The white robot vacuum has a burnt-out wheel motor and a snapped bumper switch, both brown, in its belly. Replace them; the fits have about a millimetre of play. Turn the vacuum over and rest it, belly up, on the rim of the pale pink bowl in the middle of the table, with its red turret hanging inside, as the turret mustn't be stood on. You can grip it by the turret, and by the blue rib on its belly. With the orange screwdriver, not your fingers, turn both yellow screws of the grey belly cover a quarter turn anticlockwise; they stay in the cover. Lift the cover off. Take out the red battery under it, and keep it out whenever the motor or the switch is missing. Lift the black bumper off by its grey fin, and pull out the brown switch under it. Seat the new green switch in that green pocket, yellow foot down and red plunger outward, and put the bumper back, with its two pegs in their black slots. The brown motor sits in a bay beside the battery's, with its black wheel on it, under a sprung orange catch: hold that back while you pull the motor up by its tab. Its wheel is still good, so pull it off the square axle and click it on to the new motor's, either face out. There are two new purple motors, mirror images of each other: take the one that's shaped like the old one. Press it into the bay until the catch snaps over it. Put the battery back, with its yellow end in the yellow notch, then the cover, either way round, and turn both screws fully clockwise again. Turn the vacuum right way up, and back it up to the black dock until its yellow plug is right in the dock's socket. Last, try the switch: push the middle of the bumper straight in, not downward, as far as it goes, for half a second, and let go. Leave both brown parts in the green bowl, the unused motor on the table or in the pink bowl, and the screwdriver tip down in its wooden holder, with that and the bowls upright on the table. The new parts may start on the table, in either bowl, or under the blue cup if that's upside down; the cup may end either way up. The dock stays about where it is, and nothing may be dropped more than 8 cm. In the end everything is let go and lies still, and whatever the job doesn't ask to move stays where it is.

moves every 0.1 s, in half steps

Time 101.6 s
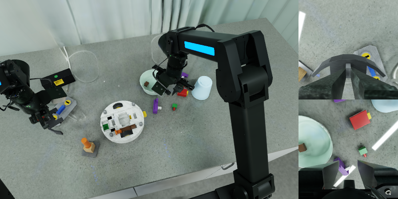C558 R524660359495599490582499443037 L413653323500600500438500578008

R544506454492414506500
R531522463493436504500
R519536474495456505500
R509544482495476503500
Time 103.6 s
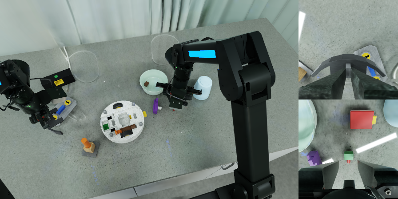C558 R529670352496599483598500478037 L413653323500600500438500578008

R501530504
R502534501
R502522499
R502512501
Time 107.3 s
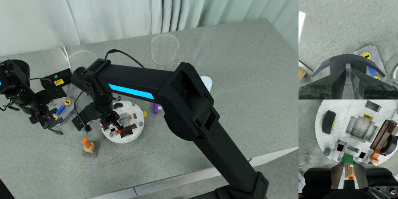C558 R465657324489599490566499425019 L413653323500600500438500578008

R497494497
R497494497
R497494497
R496494499
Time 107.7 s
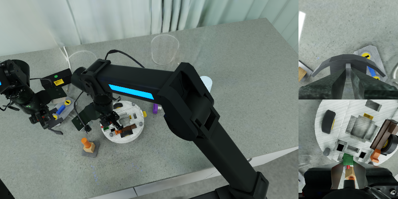C558 R465657323489599489566499424019 L413653323500600500438500578008

R496494499
R498494499
R498494501
R498496501
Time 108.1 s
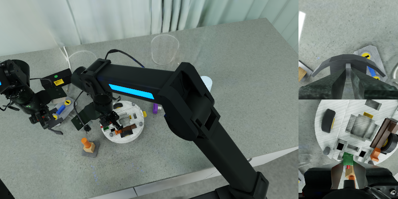C558 R464657323488599489565499424019 L413653323500600500438500578008

hold
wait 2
R498498501499512502490
R495498503499524504490
R498500501498538506490
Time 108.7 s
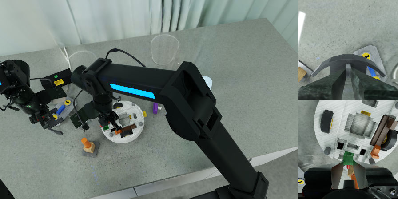C558 R464656323486598490558500418019 L413653323500600500438500578008

R498502499498546506490
R501502498496542505490
R501502498497534503490
R501504498498520501490
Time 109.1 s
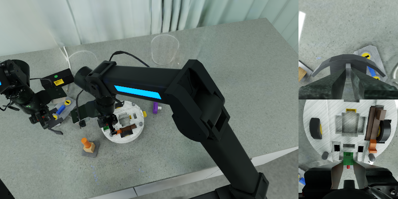C558 R465656323481598492537500407019 L413653323500600500438500578008

R501504498500510500490
R500506500
R498508499
R498512499
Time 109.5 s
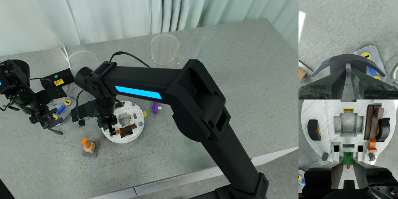C558 R464656323481598493535500406019 L413653323500600500438500578008

R500518500
R501522498
R503524497
R502518499
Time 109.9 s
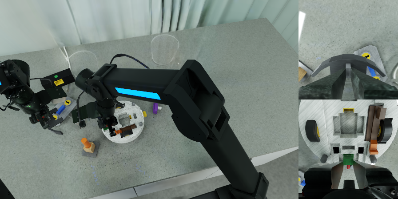C558 R464658323481598493534500406019 L413653323500600500438500578008

R502512499
R497510497
R491508495
R493508496
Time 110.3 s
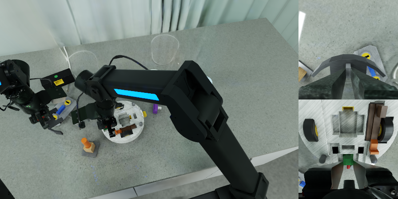C558 R464659322481598493535500406019 L413653323500600500438500578008

R497504497
R500510500
R499516502
R501520502
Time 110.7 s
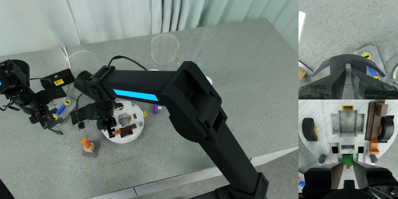C558 R463660322481598493534500406019 L413653323500600500438500578008

R503522503
R503516503
R504514501
R506514502
